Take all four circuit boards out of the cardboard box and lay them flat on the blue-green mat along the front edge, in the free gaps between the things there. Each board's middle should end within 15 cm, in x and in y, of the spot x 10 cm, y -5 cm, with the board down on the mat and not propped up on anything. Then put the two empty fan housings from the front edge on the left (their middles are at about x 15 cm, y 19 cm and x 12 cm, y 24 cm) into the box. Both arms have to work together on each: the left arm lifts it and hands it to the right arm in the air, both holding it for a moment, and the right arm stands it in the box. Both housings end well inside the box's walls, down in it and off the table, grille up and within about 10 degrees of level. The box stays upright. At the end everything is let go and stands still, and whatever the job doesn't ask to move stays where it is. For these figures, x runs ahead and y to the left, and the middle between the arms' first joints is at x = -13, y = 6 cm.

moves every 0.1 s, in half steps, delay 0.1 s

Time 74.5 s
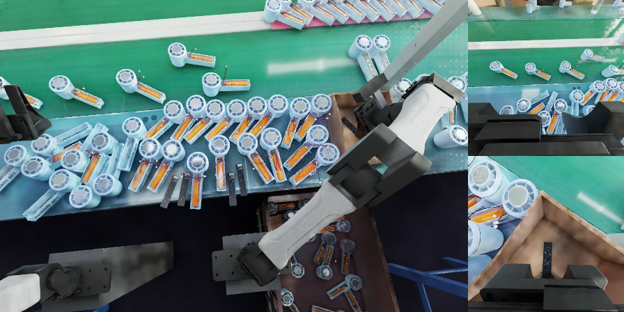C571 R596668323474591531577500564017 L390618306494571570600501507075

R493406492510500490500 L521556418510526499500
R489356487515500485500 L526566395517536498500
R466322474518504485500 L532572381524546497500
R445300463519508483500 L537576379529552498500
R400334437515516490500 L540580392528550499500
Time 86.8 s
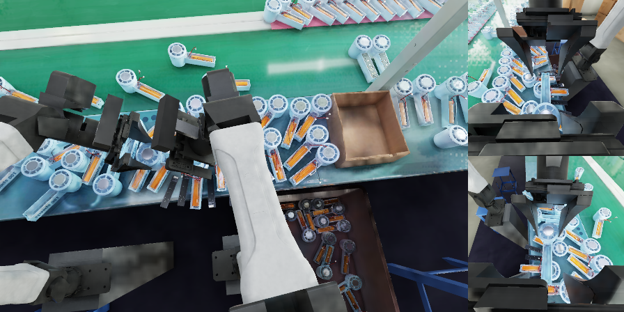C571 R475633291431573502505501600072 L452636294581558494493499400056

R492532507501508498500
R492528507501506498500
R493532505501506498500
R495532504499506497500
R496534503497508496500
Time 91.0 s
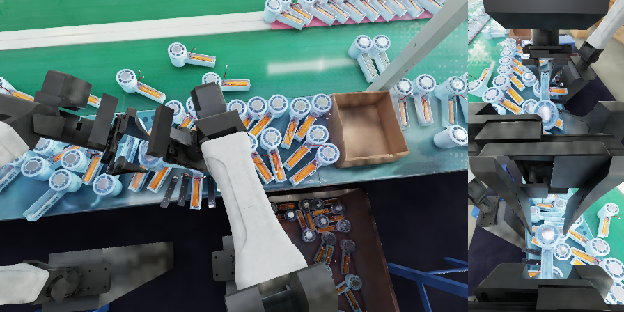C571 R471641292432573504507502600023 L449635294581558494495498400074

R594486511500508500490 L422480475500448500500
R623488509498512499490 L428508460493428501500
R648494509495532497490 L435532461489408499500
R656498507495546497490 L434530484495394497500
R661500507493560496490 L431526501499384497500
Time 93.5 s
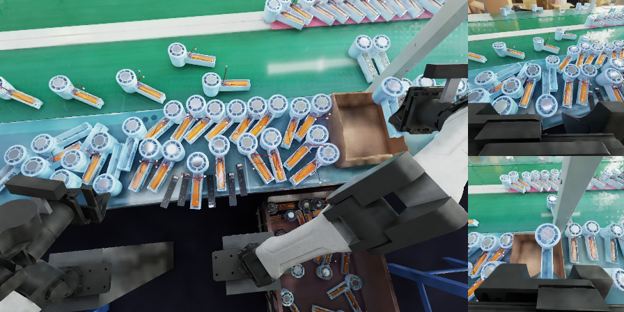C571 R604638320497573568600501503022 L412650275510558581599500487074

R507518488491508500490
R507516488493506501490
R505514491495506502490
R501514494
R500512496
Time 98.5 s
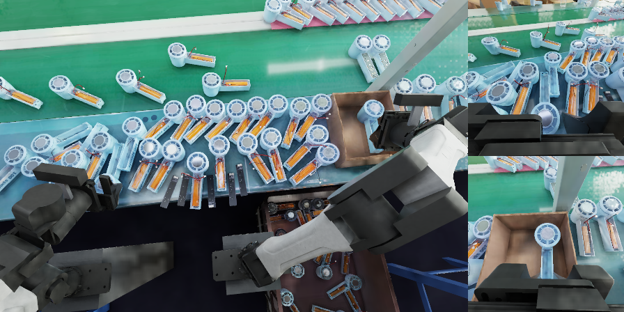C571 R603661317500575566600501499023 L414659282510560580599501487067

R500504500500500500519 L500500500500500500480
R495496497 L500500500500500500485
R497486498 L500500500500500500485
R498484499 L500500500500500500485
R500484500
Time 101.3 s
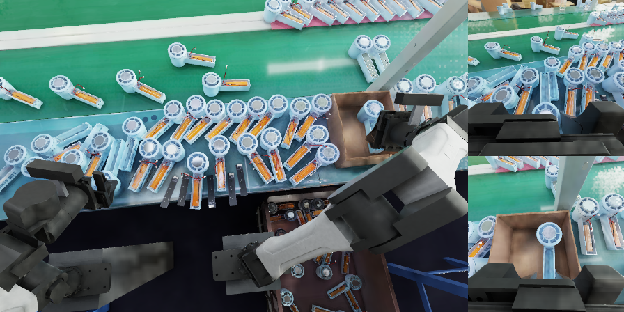C571 R603658317498576565600503499042 L415652284510558581599501487056

R498364503 L495416484494502503490
R463364493502486497500 L502442480488512505490
R429374483501476498500 L511462481487522507490
R377414470500456500506 L525486484487538507490
R340444471503442504506 L538500489487552507490
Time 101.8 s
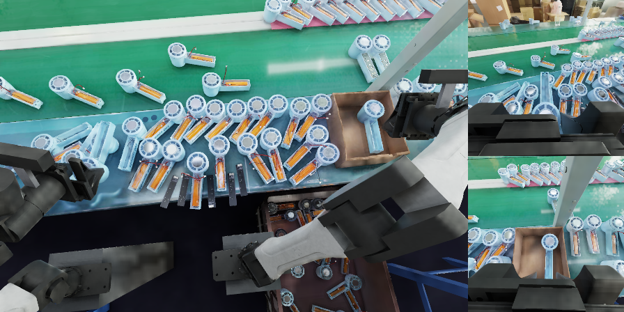C571 R600637315498576565600500504042 L417633286516554582598500482056

R310470472503428506509 L555512496487566507490
R301484472503422506505 L568514501491578504490
R307488473504422505508 L578512504495586502490
R311486470507422504505 L582508509500590500490
R313482470509424505508 L585498513504592497490
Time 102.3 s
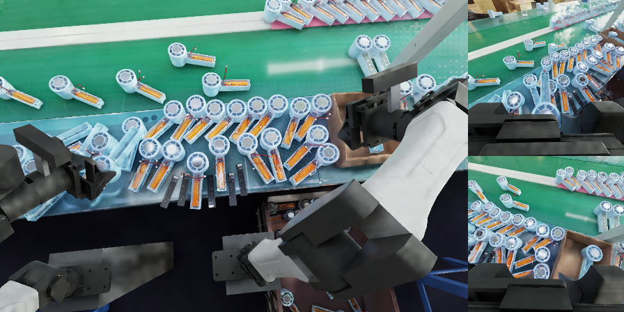C571 R565630307470577557590503544053 L425636287543562566584499446056

R316480469509424505505 L585492515507594495490
R317480467509426505507 L584490514510594494490
R318482465509426505505 L580496508507592495490
R319484463508428507508 L574504498503590495490
R321484464505430507505 L571510491499590497490
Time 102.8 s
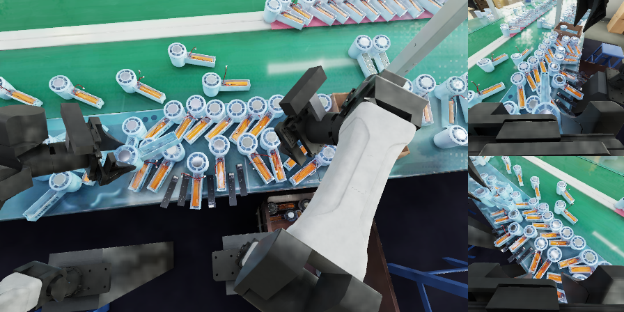C571 R528627300446576537558502581063 L440635294572560535544500410056

R323484464505432507507 L562512484497580496490
R325484465503434506505 L557512476497572498490
R337494471502446508506 L546510466494558499490
R349504480501460507500 L536510465492548498490
R385516498501480507500 L520510463491532500490
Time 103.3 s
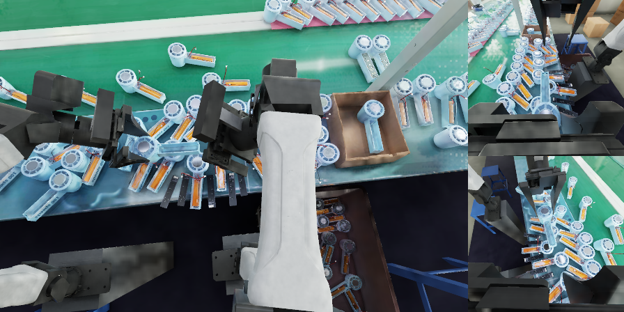C571 R492624291434575508513502599071 L450635298581559504504503400056

R412518518503494506500 L510512465489520499490
R451510530506504506500 L507510467488512500490
R475502532509508505500 L508508473491508500490
R488498530509506505500 L508508477491506500490
R490500522507502504500 L509508480491506500490
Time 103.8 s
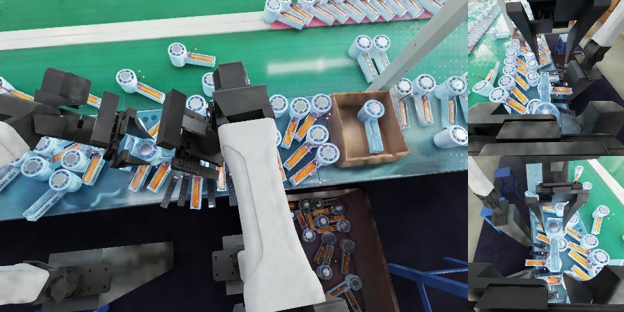C571 R480627289433574502507504600071 L451636297581558497495502400056

R491500520507500504500 L508508482491504500490
R490500517505500503500 L505508487493502501490
R492500514 L501504494
R493502508
R495502504
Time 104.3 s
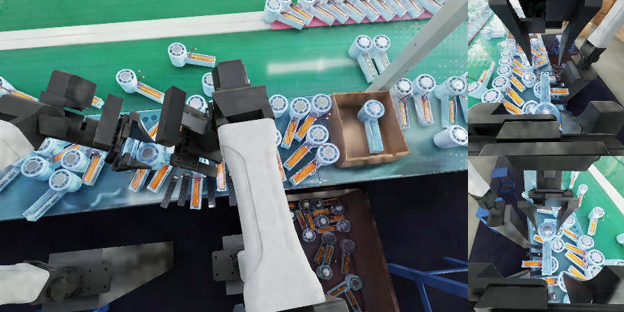C571 R479627292432573505508501600071 L452636294581558493492499400056

R496502503
hold
hold
hold
hold
hold
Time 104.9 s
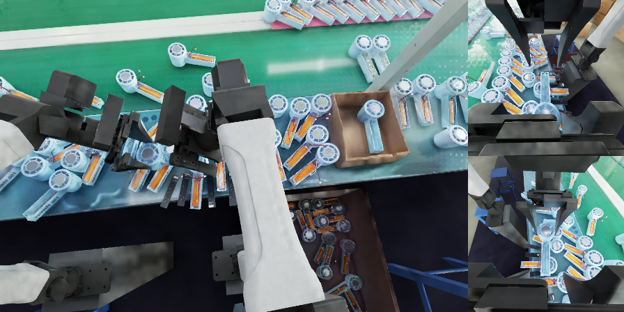C571 R479627292432573505508500600071 L452636294581558493492499400056

hold
hold
hold
R491514500
R482528499
R474544502
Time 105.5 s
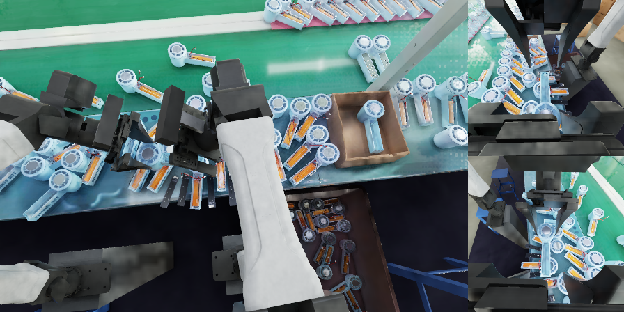C571 R478628292432573504507501600071 L452636294581558493492499400056

R475546504
R482532513504504500500
R486526517507506499500
R488522518507506499500
R490524515505504498500
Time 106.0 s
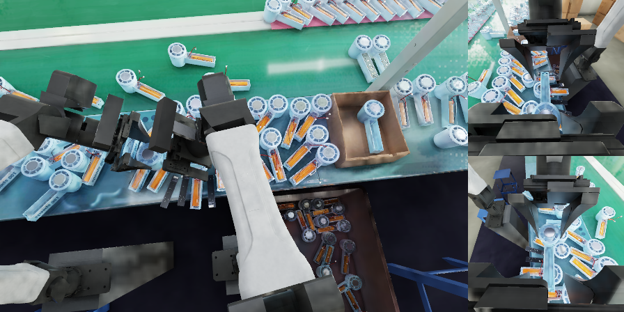C571 R473635291431572501506503600071 L452636294581558493492499400056

R493518512506504497500
R495518513505504496500
R496520511505504496500
R499522511503504495500
R500524509503506495500
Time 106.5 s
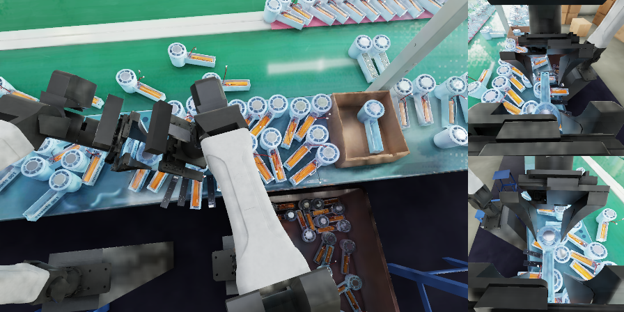C571 R469638291430571502505502600071 L452636294581558493492499400056

R501522510503506495500
R504518509504504493500
R508512511504504493500
R510510510504504493460
R511510509504504493460
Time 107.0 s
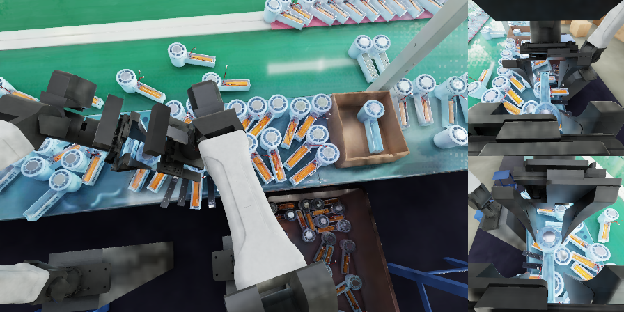C571 R468639291429571502505502600065 L452636294581558493492499400056

R511510509502504492460
R511510509502504492462
R510508503501504494476
R510508503501504494478
R508508502500504496478
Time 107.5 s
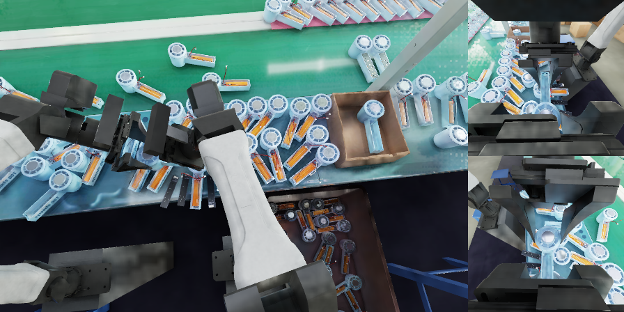C571 R468640292430571503506501600023 L452637294581558493492498400056

R507506504500504496478
R507504504
R507504504
R508504502
R506504501
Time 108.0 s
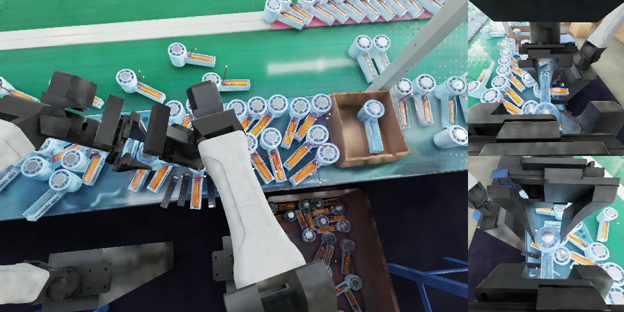C571 R468640292430571503506502600023 L452637294581558493492498400056

R506504501
R504504500
R504502500
R504502500
R504502500
R504502500
R504502500
R504502500
R504502500
R504502500
R504502500
R504502500
R503502499
R503502499
R503502499
R503502499
R503502499
R503502499 L501498498500500500519
L501498498500500500519
L500498500500500500516
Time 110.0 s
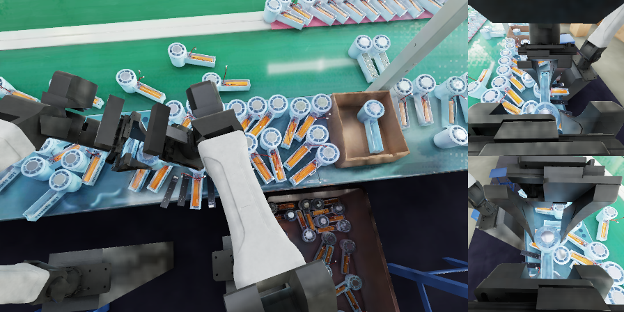C571 R470641293433574505508500600023 L452637294581558493492499400067

R484490491498494512490
R474482490497492519490
R474482490497492519490
R474482490497492519490
R474482493497494517490
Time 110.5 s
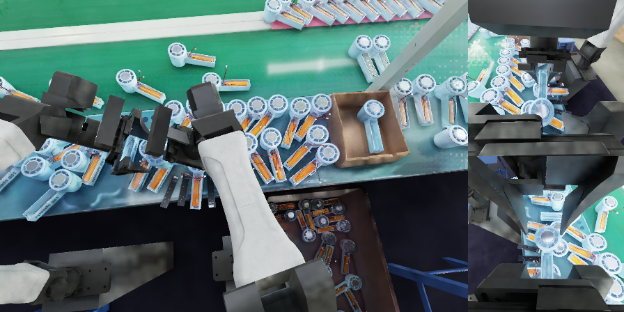C571 R472643293437578507510499600023 L452637294581558493492498400074

R476484494498494515490
R481486497499496513490 L480482503
R486488497499496511490 L459468504
R515486502501498507490 L418448503503488499500
R544484508 L386436499503476499500
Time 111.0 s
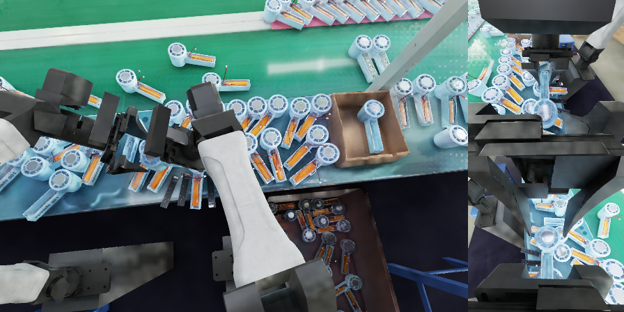C571 R470641292432573504507502600023 L449634295581559493494497400074

R591480514502508501490 L369436480503456499500
R621472517503514499490 L370434471503444499500
R646474522502534497490 L399452467503448499500
R658478521500552496490 L423478469494456499500
R662486521498566495490 L461506480487474499500
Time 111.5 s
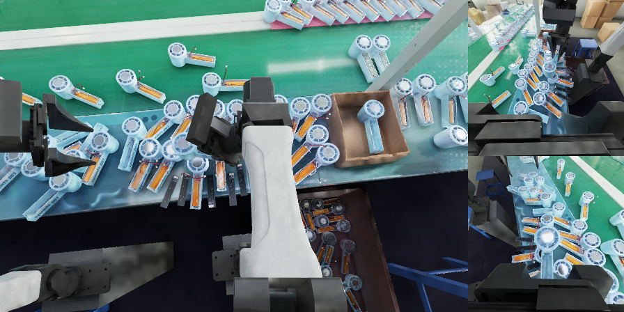C571 R492639297433572516525502597023 L423620294579557524527504404074

R663484524500574496490 L483520486487488499500
R666480530501578494490 L495522488488494500500
R670480535499582493490 L494522490490496501500
R677482544500586491490 L496520491492496502500
R686488548500588488490 L495520493494498503500
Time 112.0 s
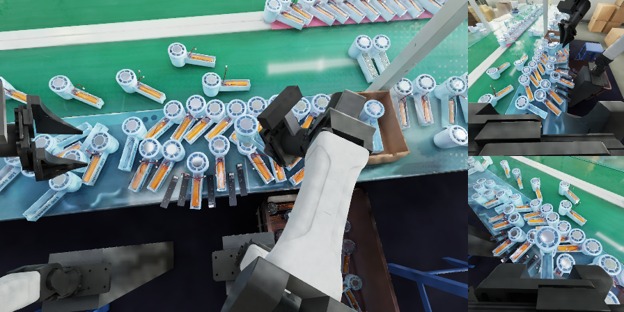C571 R524637300448572546570505571023 L421619293578557528533501406074

R692494550498584487490 L494516494495498502500
R697494552498582487490 L494510499
R700498556499570486490 L496506500
R703502555499562486490 L497504501
R689506555501546487490
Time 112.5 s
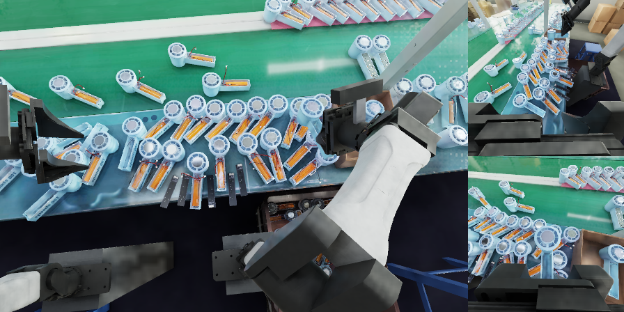C571 R558638308476574562595507530023 L420621292577558527534498406074

R676510550501534487490
R639508538500520488490
R607506530500512488490
R565500515499508490490
R534498505496506491490
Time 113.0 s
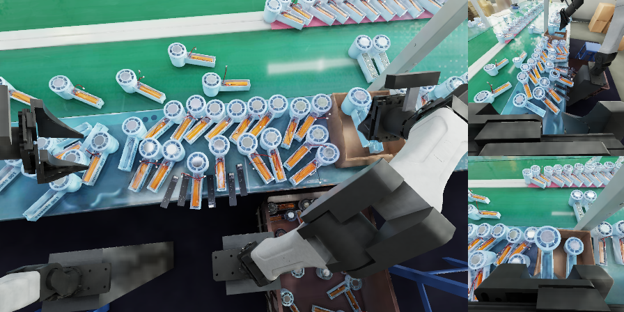C571 R585641316487574566599504514023 L420621292577558527534498406074

R519496499495504493490
R519496499495504493490
R519498499495504493490
R517498498495504493490
R515502497496504495490
